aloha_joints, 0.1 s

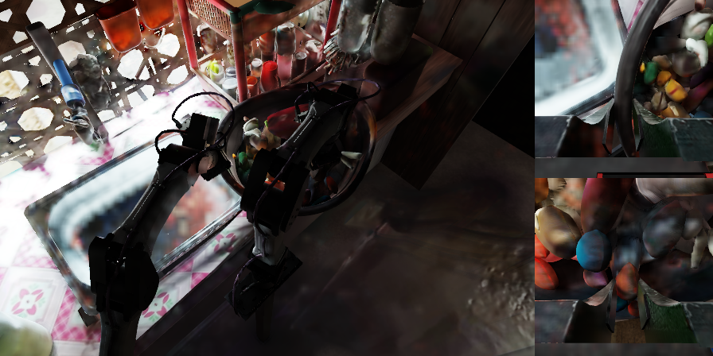R joints -75 89 80 -74 -10 -52, 75 -476 170, 20 -7 -98, -38 -92 -1, 27. L joints -62 132 126 -44 -6 -46, 268 -310 155, 39 -51 -77, -33 -85 40, 24. Camera -199 -4 941, 38 -39 -84, -70 -71 2
[-1.081, 2.307, 2.206, -0.776, -0.104, -0.800, 0.28, -1.304, 1.559, 1.403, -1.291, -0.172, -0.900, 0.31]

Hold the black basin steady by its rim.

[-1.081, 2.298, 2.192, -0.751, -0.095, -0.796, 0.19, -1.296, 1.400, 1.464, -1.299, -0.166, -0.893, 0.23]
